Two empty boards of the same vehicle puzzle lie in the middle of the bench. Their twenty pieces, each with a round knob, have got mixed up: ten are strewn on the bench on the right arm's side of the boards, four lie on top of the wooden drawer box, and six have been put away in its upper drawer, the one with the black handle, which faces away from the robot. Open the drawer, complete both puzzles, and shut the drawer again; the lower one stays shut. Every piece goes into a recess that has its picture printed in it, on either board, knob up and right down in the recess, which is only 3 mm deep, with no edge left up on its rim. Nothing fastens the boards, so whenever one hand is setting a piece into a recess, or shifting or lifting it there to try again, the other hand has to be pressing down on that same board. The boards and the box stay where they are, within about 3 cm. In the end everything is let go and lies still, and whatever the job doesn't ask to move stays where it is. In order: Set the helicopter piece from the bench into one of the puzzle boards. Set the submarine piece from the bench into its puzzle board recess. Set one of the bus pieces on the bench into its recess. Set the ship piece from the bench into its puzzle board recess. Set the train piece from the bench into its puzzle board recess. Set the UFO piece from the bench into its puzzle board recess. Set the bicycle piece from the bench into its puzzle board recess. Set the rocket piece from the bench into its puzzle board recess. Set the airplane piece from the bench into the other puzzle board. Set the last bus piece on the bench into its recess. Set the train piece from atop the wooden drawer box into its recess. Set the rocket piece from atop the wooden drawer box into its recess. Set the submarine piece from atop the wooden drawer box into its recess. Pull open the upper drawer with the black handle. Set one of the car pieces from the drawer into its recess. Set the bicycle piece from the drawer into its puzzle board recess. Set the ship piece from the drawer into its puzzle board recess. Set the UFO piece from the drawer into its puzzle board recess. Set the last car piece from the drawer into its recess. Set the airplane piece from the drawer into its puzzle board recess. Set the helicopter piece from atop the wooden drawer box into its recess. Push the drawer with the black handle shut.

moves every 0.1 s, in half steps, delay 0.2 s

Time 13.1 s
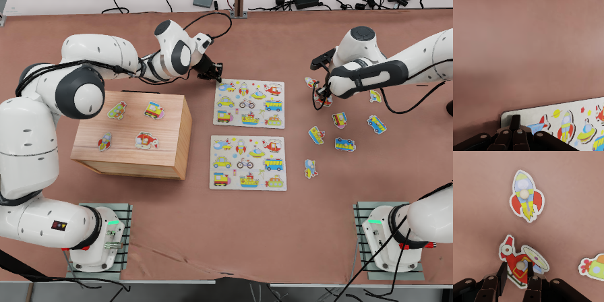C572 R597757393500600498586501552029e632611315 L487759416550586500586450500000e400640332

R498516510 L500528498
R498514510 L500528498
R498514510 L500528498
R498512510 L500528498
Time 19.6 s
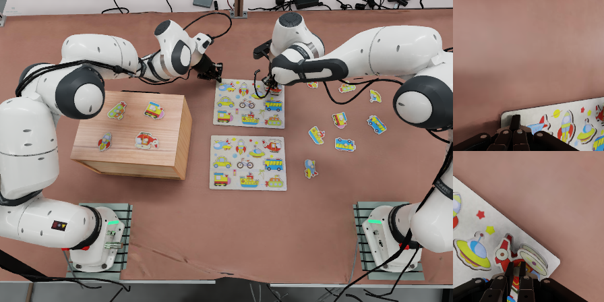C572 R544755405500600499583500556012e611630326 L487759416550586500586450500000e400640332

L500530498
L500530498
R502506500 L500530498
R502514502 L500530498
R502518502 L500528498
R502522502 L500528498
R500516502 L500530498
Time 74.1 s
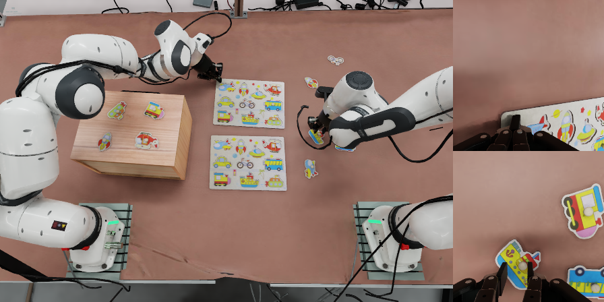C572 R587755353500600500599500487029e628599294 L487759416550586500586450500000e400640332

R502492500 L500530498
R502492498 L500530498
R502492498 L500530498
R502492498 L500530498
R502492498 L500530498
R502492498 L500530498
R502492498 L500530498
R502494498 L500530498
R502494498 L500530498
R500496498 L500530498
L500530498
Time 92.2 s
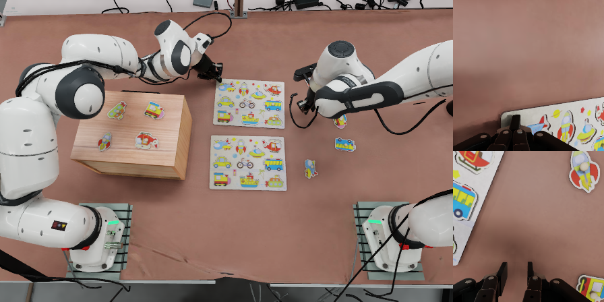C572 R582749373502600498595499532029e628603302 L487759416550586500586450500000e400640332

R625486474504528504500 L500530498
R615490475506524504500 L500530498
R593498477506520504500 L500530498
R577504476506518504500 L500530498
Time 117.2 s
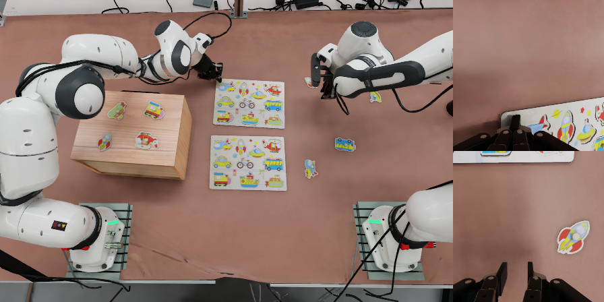C572 R596749392499600499507501600029e639608312 L487759416550586500586450500000e400640332

R642484496 L498530498
R640484496 L498530498
R640484496500500500500 L498530498
R638484496 L498530498
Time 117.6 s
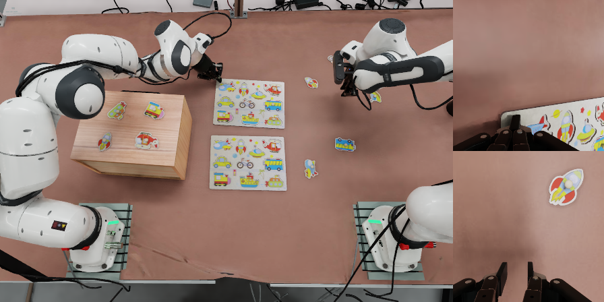C572 R617749395500600500506500600029e645606310 L487759416550586500586450500000e400640332

R626486496 L498532498
R614490495500500500500 L498532498
R592496497 L498532498
R574502498 L500532498
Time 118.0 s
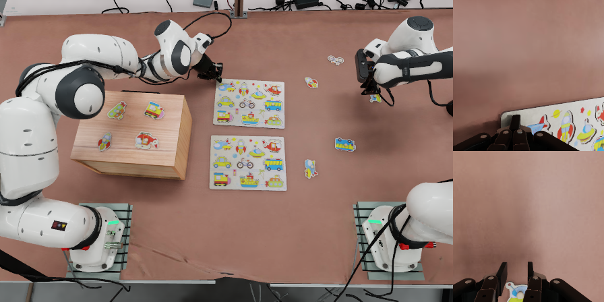C572 R639749396501600499505501600029e651606308 L487759416550586500586450500000e400640332

R550512499 L498532498
R534522501 L498532498
R520524501 L498532498
R512524500 L500530498
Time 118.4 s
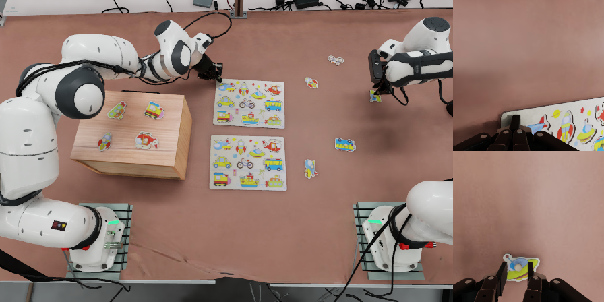C572 R649751397501600499505500600029e654607309 L487759416550586500586450500000e400640332

R510518500 L498530498
R510512500 L498532498
R512504500 L498532498
R512500500 L498532498
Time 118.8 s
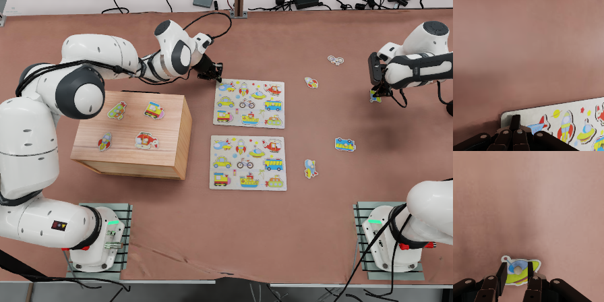C572 R649754396500600499505501600029e655608310 L487759416550586500586450500000e400640332

R512496500 L498532498
R512496500 L498532498
R512496500 L498532498
R512496500 L498532498
R512496500 L498532498
R510496498 L498530498
R506496498 L498530498
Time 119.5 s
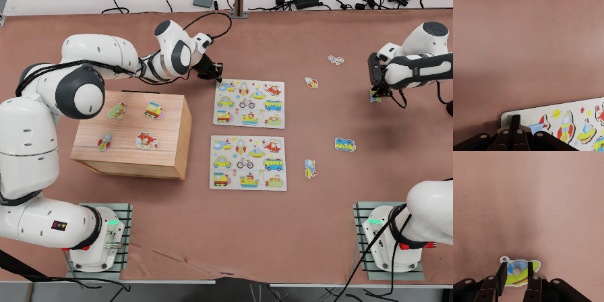C572 R649755397500600499505501600029e656609311 L487759416550586500586450500000e400640332

R502496498 L498530498
R500496498 L498530498
R500496498 L498530498
R500496498 L498530498
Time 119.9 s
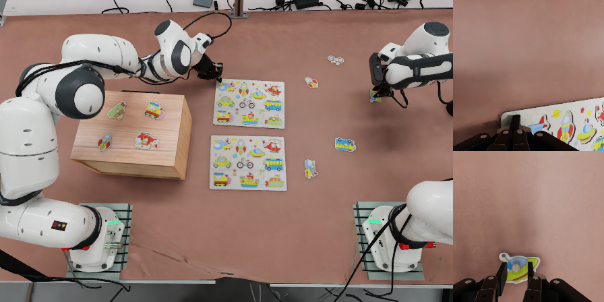C572 R650755397500600499505501600029e656609311 L487759416550586500586450500000e400640332

R500496498 L498530498
R500496498 L498530498
R500496498 L498532498
R500496498 L498532498
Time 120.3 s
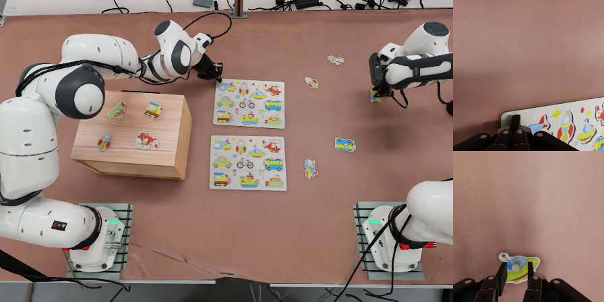C572 R650755397500600500505500600029e655609311 L487759416550586500586450500000e400640332

R500496498 L498532498
R500496496 L498532498
R498496496 L498532498
R498498496 L498532498
R498500494 L498530498
R498500494 L498530498
R498500494 L498530498
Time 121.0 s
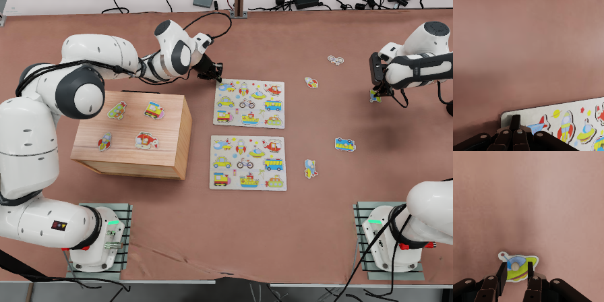C572 R650754397500600500505500600029e655608311 L487759416550586500586450500000e400640332

R498500494 L498530498
R500508492 L498530498
R502516490 L498530498
R502522490 L498532498
R500526490 L498532498
R498524492 L498532498
R496526496 L498532498
R496528498 L498532498
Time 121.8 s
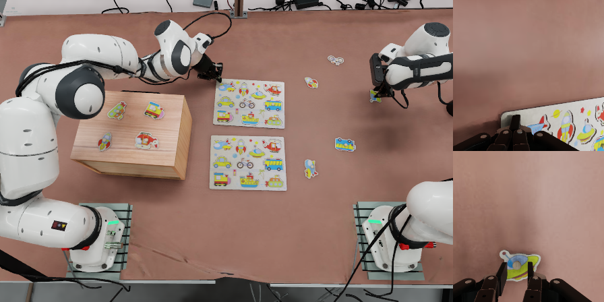C572 R651755396501600500505500600029e655609311 L487759416550586500586450500000e400640332

R498530498 L498532498
R498530498 L498532498
R498528498 L498530498
R498526500 L500530498
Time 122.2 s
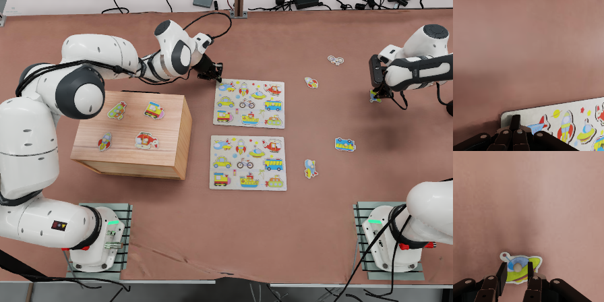C572 R651757396500600500505500600029e655609312 L487759416550586500586449500000e400640332

R498522500 L498530498
R498520500 L498530498
R498520500 L498530498
R498518500 L498532498
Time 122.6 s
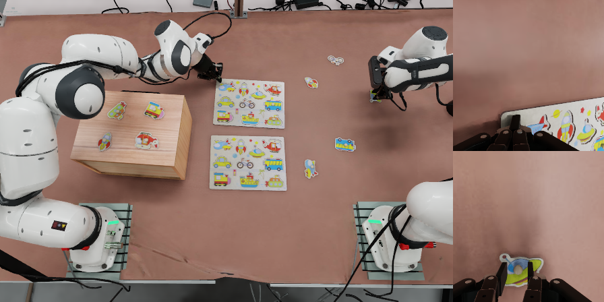C572 R651758396500600499505501600029e656610313 L487759416550586500586449500000e400640332

R498518500 L498532498
R498518500 L498532498
R498518500 L498532498
R498518500 L498532498
R498516500 L498530498
R498510502 L498532498
R500504502 L498532498
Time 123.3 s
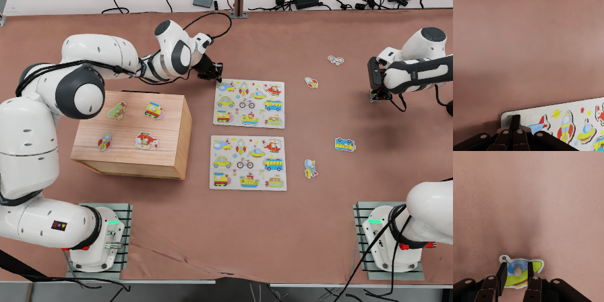C572 R651760396500600500503500600029e656610313 L487759416551586500586449500000e400640332

L498530498
R500500502500500500471 L498530498
R500500502500500500471 L498530498
R500500502500502500472 L498530498
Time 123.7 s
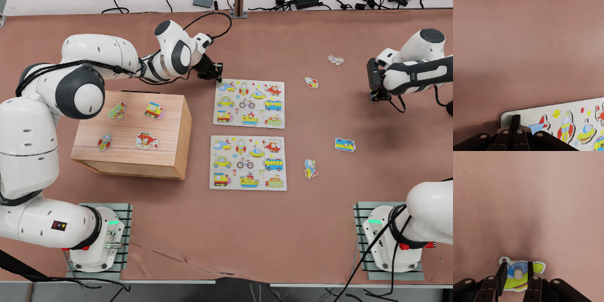C572 R651760396500600500504500600028e656611314 L487759416551586500586449500000e400640332

R500502500500502500487 L498530498
R500502500500502500488 L498532498
R500502500500502500488 L498532498
L498532498
L498532498
L498532498
L498532498
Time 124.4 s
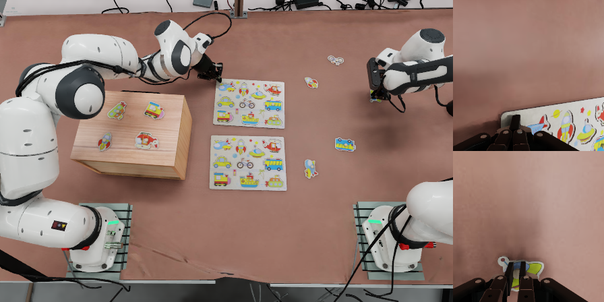C572 R651760396500600500504500600012e656611314 L487759416551586500586449500000e400640332

L498530498
L498530498
L498532498
L498530498
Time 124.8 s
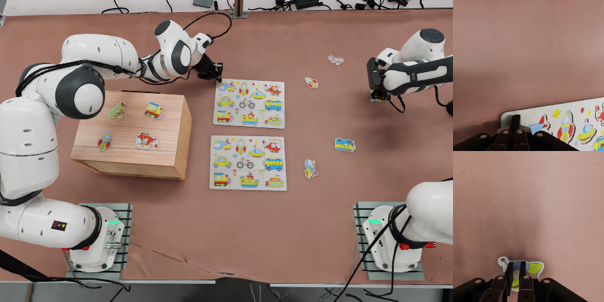C572 R651760396500600500504500600012e656611313 L487759416551586500586449500000e400640332

L498530498
L498532498
L498532498
L498532498
R500486498 L498532498
R500470498 L498532498
R490442500500512502490 L498532498
R480416499498526502490 L498530498
R446402498498542500490 L498530498
R416398496498554500490 L498530498
R386418495498560498490 L498530498
R368440490498560500490 L498530498
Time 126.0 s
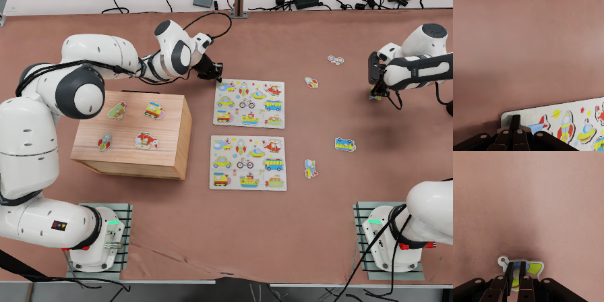C572 R646753398499600501522500598012e653608311 L487759416551586500586449500000e400640332

R364460490498562500490 L498532498
R366472490498562500490 L498532498
R372474492496564500490 L498532498
R376476499496564500490 L498532498
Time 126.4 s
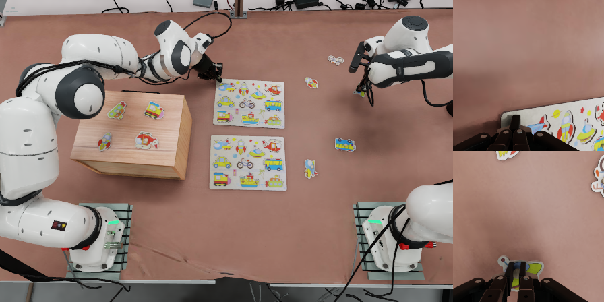C572 R628749397500600501548499588012e647606309 L487759416551586500586449500000e400640332

R376476505498564502490 L498532498
R374480508498564502490 L498532498
R372484508496564502490 L498530498
R370486508496564502490 L498530498
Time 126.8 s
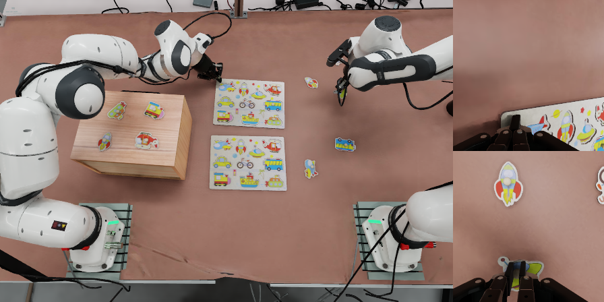C572 R608747396501600502574498567012e639606310 L487759416551586500586449500000e400640332

R368486508496564502490 L498530498
R366486510496562502490 L498530498
R366486508496562502490 L498530498
R366486510496562502490 L498530498
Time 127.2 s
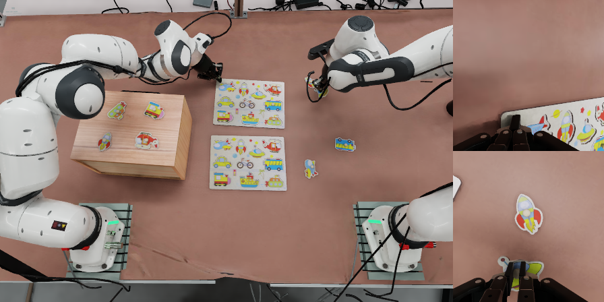C572 R587747397501600502593499536012e631609313 L487759416551586500586449500000e400640332

R366486510496564502490 L498530498
R366484510496564502490 L498530498
R366484510496564502490 L498530498
R364484510496564502490 L498532498
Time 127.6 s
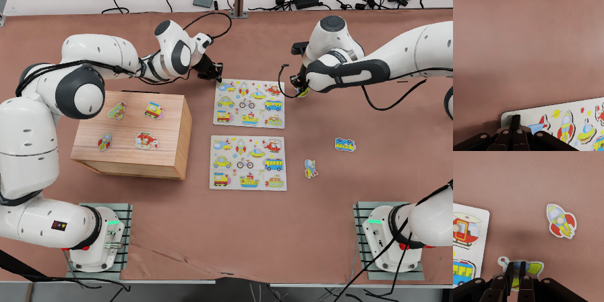C572 R567748397501600502600499504012e622614316 L487759416551586500586449500000e400640332

R362484510496562502490 L498532498
R362484510496562502490 L498532498
R372490510496558502490 L498532498
R382496511496554502490 L498532498
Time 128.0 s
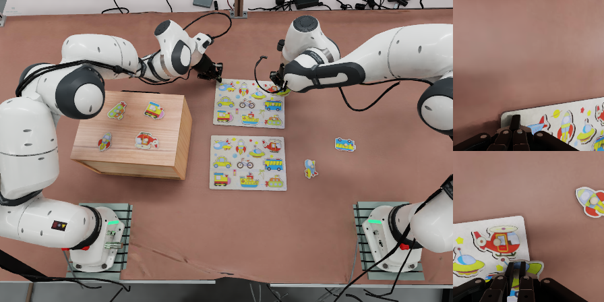C572 R548748398501600502596500471012e613620318 L487759416551586500586449500000e400640332

R404508509496546502490 L498532498
R422516508494538502490 L498530498
R446520506494530502490 L498530498
R464520507496524502490 L498530498
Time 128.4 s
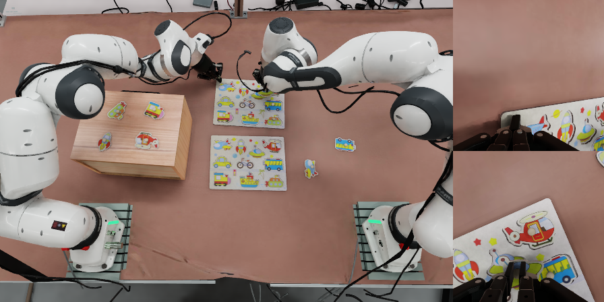C572 R533751398501600502585500448012e605627320 L487759416551586500586449500000e400640332

R476510505496516502490 L498530498
R482502501496508502490 L498530498
R482490501 L498530498
R482484501 L498530498
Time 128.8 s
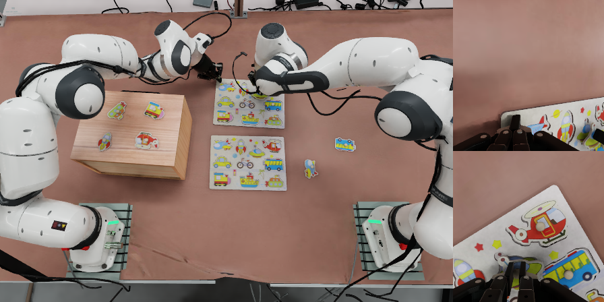C572 R531758399502600501580499440012e601632322 L487759416551586500586449500000e400640332

R482480499 L498532498
R482478499 L498532498
R482476497 L498532498
R482476497 L498532498
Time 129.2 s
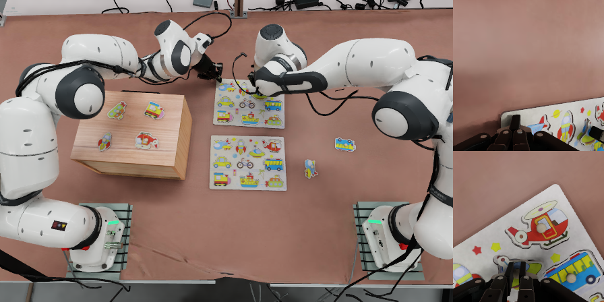C572 R531759399502600500580499440012e601633322 L487759416551586500586449500000e400640332

R482476497 L498532498
R482476497 L498532498
R482476497 L498532498
R486478500 L498530498
R494482498 L498530498
R500488496 L498530498
R504492496 L498530498
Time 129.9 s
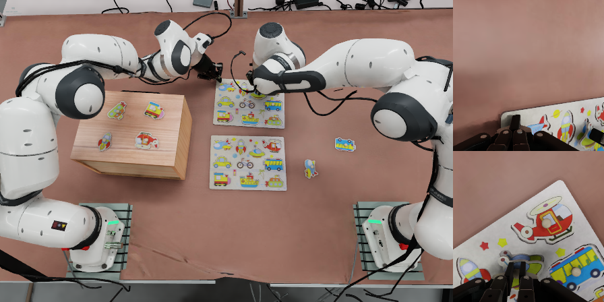C572 R528757399500600500579500439012e600634322 L487759416551586500586449500000e400640332

R506494496 L498530498
R506494496 L498530498
R506494496 L498530498
R506494496 L498530498
R506494496 L498530498
R504494496 L498532498
